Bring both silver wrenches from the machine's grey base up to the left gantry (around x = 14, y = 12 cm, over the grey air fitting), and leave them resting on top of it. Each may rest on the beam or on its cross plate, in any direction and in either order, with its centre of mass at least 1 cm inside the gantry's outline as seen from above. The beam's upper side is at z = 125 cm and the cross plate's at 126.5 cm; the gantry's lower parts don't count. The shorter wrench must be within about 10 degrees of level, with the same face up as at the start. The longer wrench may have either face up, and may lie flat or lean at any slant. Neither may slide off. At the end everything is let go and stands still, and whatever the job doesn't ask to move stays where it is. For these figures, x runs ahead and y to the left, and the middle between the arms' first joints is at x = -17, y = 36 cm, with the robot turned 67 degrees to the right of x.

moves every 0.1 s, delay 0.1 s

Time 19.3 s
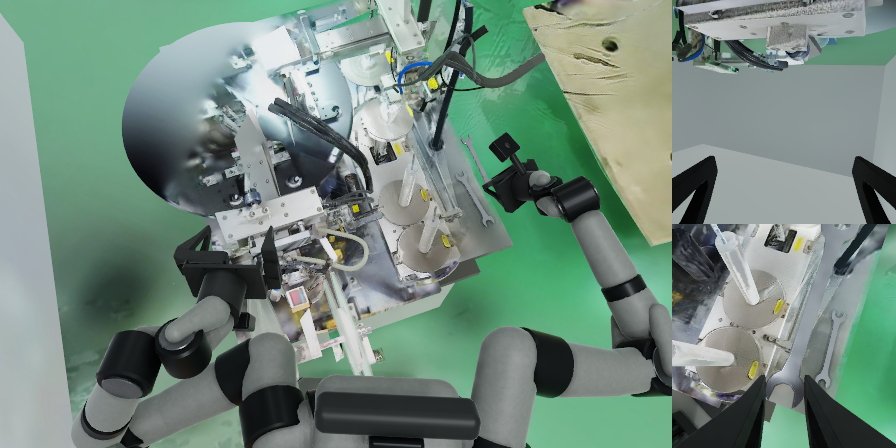C567 R576753380458580543576505565025e620714281 L464678324506537593400507504089e413723256

R472443487502487499490
R468445486502487499490
R464450484501486499490
R461451484501486499490
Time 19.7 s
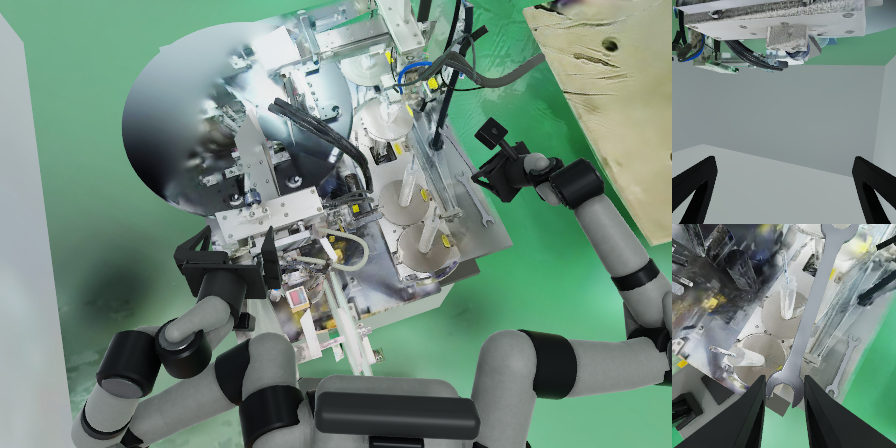C567 R565733374452580535564505577025e619703284 L464678324506537593400507504089e413723256

R458451484502485498490
R457452484502485498490e487465513
R456455483502485498490e485464513
R457454484503486498490
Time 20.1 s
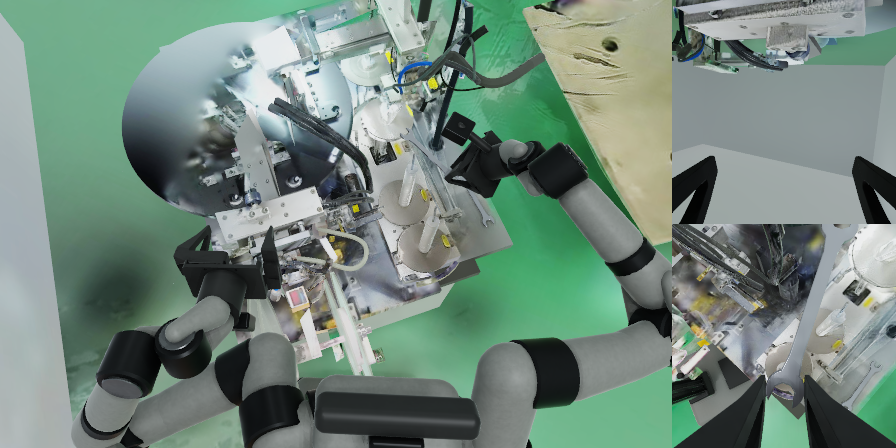C567 R548718367448582522546506589025e616692289 L464678324506537593400507504089e413723256

R456456481502486498490
R455460479502486498490
R462466482502489498490
R468472484502491498490e483473506
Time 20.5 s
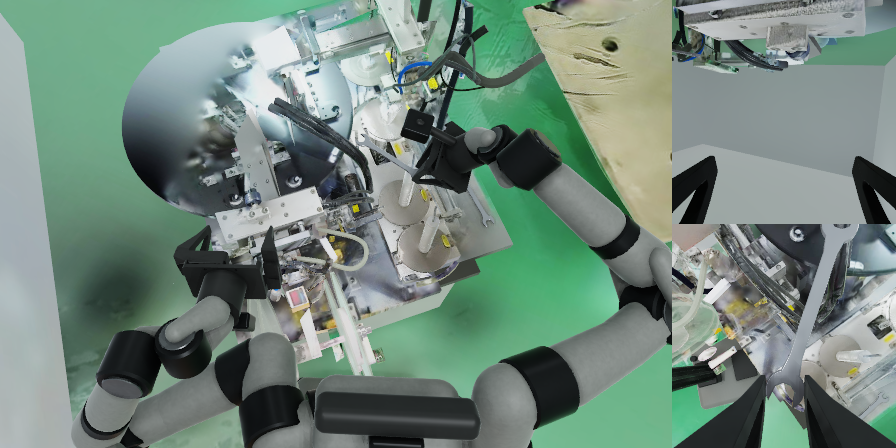C567 R530704359446583511528505596025e609681295 L464678324506537593400507504089e413723256

R472476485502493498490e484473503
R480481490502495499490
R478483488502494499490
R475485486501494499490
